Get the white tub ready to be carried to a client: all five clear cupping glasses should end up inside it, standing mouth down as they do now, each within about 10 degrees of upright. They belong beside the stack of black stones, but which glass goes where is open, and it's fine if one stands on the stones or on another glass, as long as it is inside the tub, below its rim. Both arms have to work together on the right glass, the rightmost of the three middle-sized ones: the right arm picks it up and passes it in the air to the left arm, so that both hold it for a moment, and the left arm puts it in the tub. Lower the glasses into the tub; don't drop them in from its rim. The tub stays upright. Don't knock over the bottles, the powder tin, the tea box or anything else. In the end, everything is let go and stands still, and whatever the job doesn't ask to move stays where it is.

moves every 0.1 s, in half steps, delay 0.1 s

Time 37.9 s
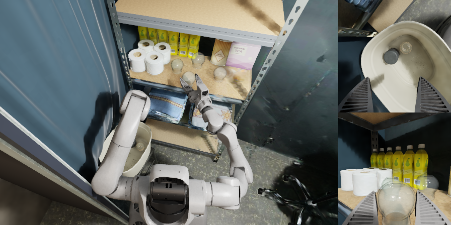C556 R524707457468504595595500532085e581763332 L431798422480598505551515415105e475658361

L512442463498480498500e508462463
L507476484498492498500e503484484
L506496494
L506500496
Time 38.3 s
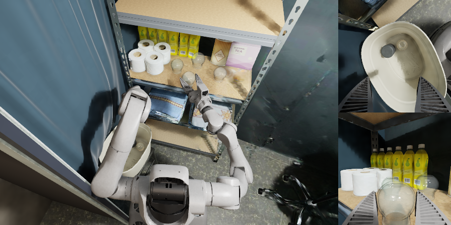C556 R524707457468504595595500532085e581763332 L432788417480598502561514422105e476650355

L504502496
L504502496
L504502498
L504502498
hold
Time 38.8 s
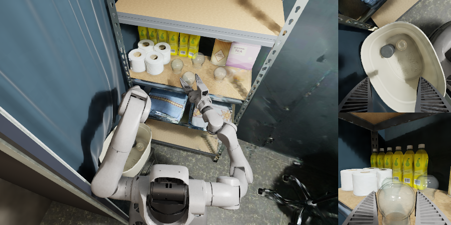C556 R524707457468504595595500532085e581763332 L433787416480598502561514422105e476650355

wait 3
R506500476
R515500451
R516512435
R515520431e530516440
R515522429e534512434
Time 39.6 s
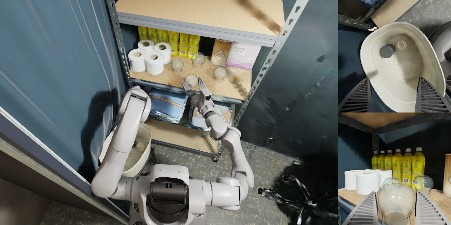C556 R527706447468502595595500532085e583765327 L433788416480598502561513422105e476650355

R500536438498496500500
R480554445
R475560452498496500500
R464562466498494500500
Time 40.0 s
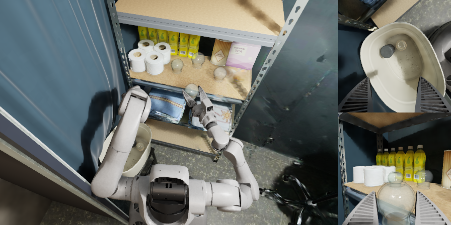C556 R527711435467502594594500533085e587768313 L433788416480598502561513422105e476650355

R453568481498492500500
R449568487498492500500
R470546494
R470546494498496500500
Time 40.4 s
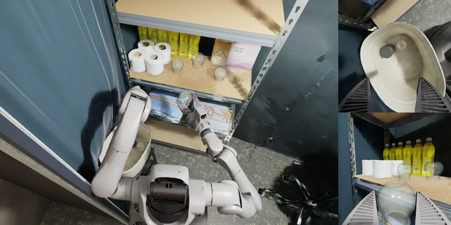C556 R519722431462503593593500538085e587771300 L433788416480598502561513422105e476650355

R460552495498496500500
R451564491498494500500
R472542496e512494473
R472544494500496502500e512494475
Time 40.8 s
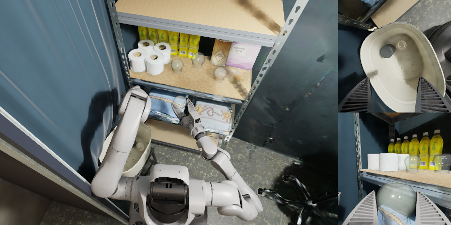C556 R511731430460503592592500540085e587771294 L433788416480598502561513422105e476650355

R461552493500494500500
R451564491498492500500
R470542496
R470542496500496500500
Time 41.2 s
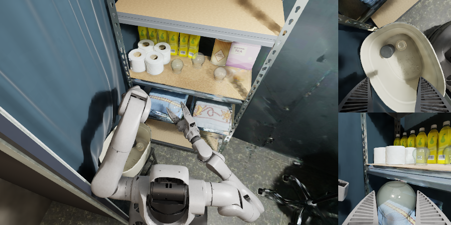C556 R504740429456503590590500544085e588771290 L433788416480598502561513422105e476650355

R459550493500496500500
R451562491498494500500
R470538494
R470536496500496500500
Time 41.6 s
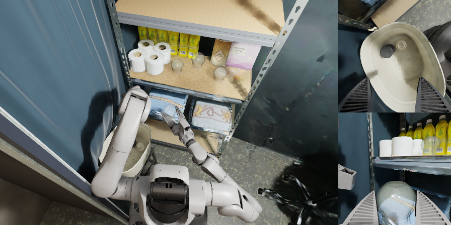C556 R497750428454504589589501546085e586771287 L433788416480598502561513422105e476650355

R457546493502494500500
R451556491500492500500
R470534496
R470534496502496500500
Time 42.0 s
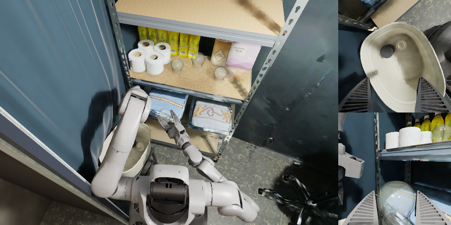C556 R489759427450504587587501550085e584772286 L433788416480598502561513422105e476650355

R457544493502494500500
R449556491500494502500
R468532496
R468534494500496500500
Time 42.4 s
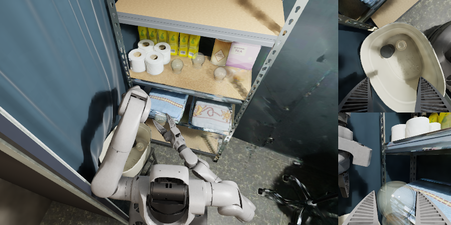C556 R482768426448504585585501552085e580774286 L433788416480598502561513422105e476650355

R457544493502494500500
R449556491502492500500
R468534494
R466534494500496500500
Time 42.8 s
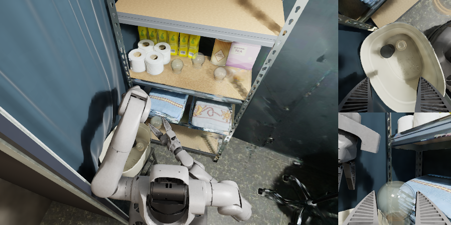C556 R475777425445504583584501555085e576775286 L433788416480598502561513422105e476650355

R455544491500494500500
R447556489500492500500
R466532494
R461530493502496502500
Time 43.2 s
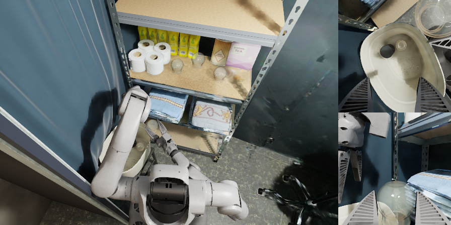C556 R468786424442504582582501558085e572777288 L433788416480598502561513422105e476650355

R449538489502494500500
R439550488500492500500e469508518
R461526493
R457520493
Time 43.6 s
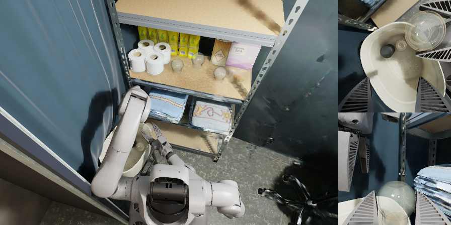C556 R459794423440504580580501560085e566778290 L433788416480598502561513422105e476650355

R441524488
R427530485502496500500
R453514491
R449506491
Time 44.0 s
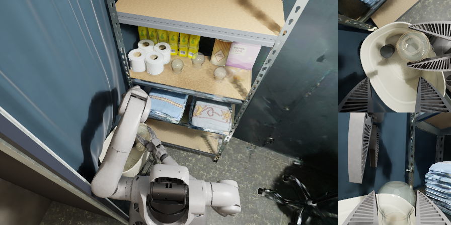C556 R449799421439504579579501561085e559779292 L433788416480598502561513422105e476650355

R433504488
R431504487
R439494490
R443490488
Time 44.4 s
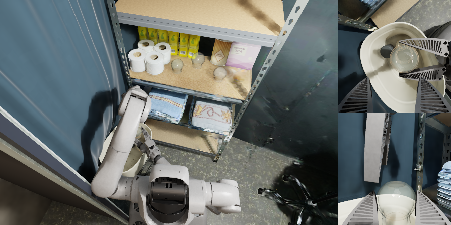C556 R439801420439504579579500561085e552779293 L433788416480598502561513422105e476650355

R451474487
R463464490
R479452491e507500508
R489448493e515502507
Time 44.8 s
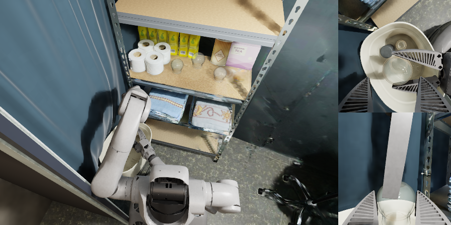C556 R432795419439503579579501561085e547779294 L433788416480598502561513422105e476650355

R496450496
R496452494
R498472496
R500492498
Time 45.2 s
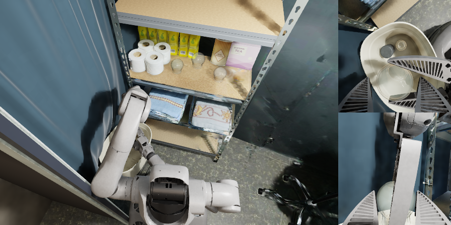C556 R430785418438503579579500562085e549779295 L433788416480598502561513422105e476650355

hold
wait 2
R502500500 L500500500500500500495
R502498498 L500500500500500500495
L500500500500500500492
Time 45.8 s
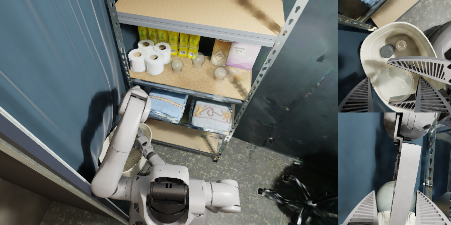C556 R431785418438503579579500562085e549779295 L433788416480598502561513422101e476650355

R502498498 L500500500500500500492e486490501
L500500500500500500492e486490501
L494496502502498502492
L496498502502500502492
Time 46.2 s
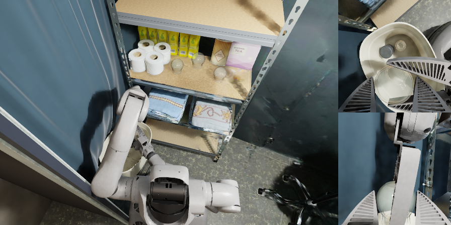C556 R431784418438503578578500562085e550779295 L433788416481598502561513422089e475649355

L498498500500500500492
L498500500500500500495
L498500500500500500495
L498500502500500502506
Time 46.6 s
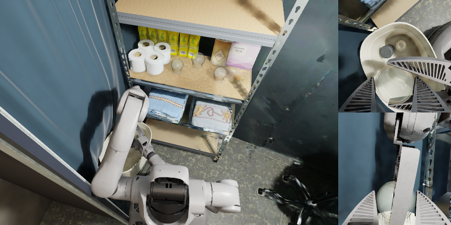C556 R431784418438503578578500562085e550779295 L433788416481598502561513422087e475649355

hold
hold
hold
hold
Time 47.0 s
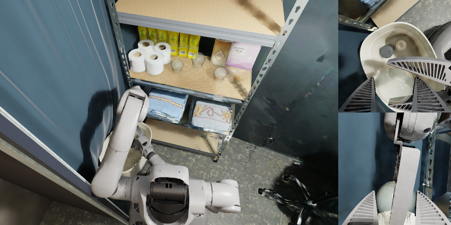C556 R431784418438503578579500562085e550779295 L433788416480598502561514422087e475649355

R500502500500498500529
R500502500500498500529
R498500500500500500518
hold
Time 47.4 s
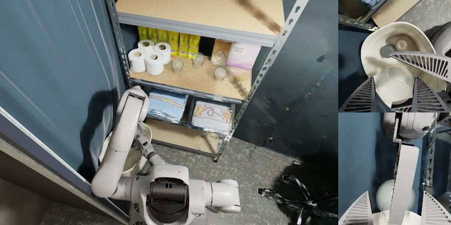C556 R431785418438503578578500562111e550779295 L433788416480598502561514422087e475649355

R498496500
hold
hold
R515496479
R531492458
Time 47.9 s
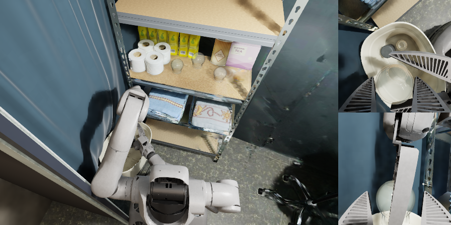C556 R431784418438503578578500562112e551779294 L433788416480598502561514422087e475649355

R547494449
R555492448
R559488452
R576472475500498498500
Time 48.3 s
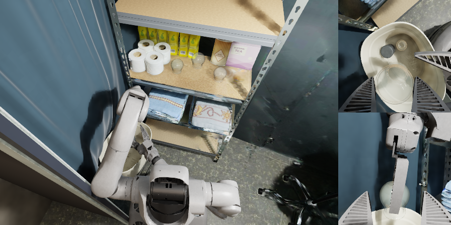C556 R440780409438502578578501562112e561778288 L433788416480598502561514422087e475649355

R592456496
R597446514498496498500
R592446520e585476516
R590444526500496498500
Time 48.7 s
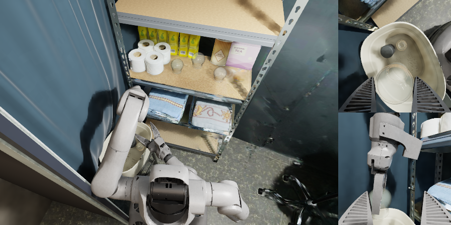C556 R458770410437503577577501563112e575775285 L433788416480598502561514422087e475649355

R590440530
R590438526502496498500
R588442522
R588446520
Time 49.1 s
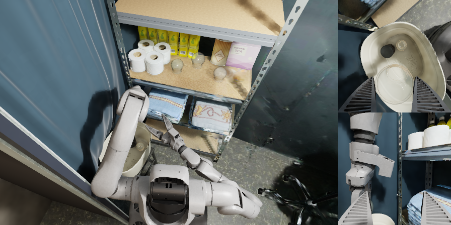C556 R476757416435502576576501565112e590769289 L433788416480598502561514422087e475649355

R587446518
R587446514
R587444512498502498500
R587446510498504498500
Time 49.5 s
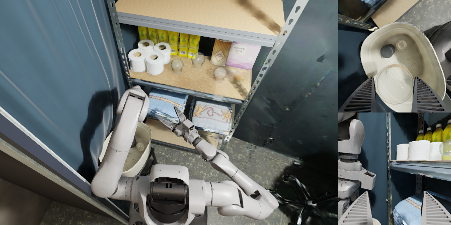C556 R495743422435502576576500565112e603759291 L433788416480598502561514422087e475649355

R587448506498504498500
R586450504498506500500e544438471
R584454502496508500500e530452466
R586456502496508500500
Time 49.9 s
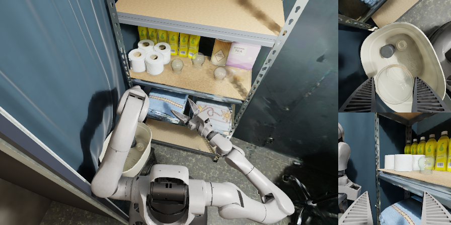C556 R514728425439501579579499561112e613748287 L433788416480598502561514422087e475649355

R588458502496508500500
R592456504494510500500
R595454506494512500500
R574456533496512500500
